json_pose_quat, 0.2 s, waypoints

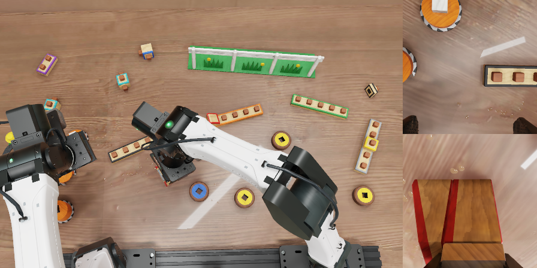R 215 117 79, -14 22 -97, -86 -51 1, 31. L 240 314 165, 37 2 -93, 39 -91 14, 57. Camera 20 38 903, 33 -1 -94, -2 -100 0
{"right": {"position": [0.215, 0.117, 0.079], "rotation": [0.062, -0.861, 0.491, 0.116], "gripper": 0.031}, "left": {"position": [0.240, 0.314, 0.165], "rotation": [0.032, 0.958, 0.212, 0.188], "gripper": 0.057}}

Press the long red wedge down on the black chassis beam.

{"right": {"gripper": 0.057}, "left": {"gripper": 0.058}}
